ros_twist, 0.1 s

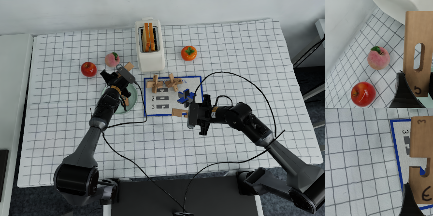R 256 -63 214, 28 46 -84, 96 -17 23, 28. L 451 225 188, 78 -4 -62, -50 -63 -60, 28. Camera 42 58 974, 31 -1 -95, -6 -100 -1

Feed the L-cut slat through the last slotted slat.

right_twist: {linear: {x: 0.005, y: -0.048, z: 0.121}, angular: {x: 0.01, y: -0.82, z: 0.73}}
right_gripper: {position: 0.000}
left_twist: {linear: {x: -0.038, y: -0.077, z: 0.101}, angular: {x: 0.50, y: -0.59, z: -0.76}}
left_gripper: {position: 0.001}
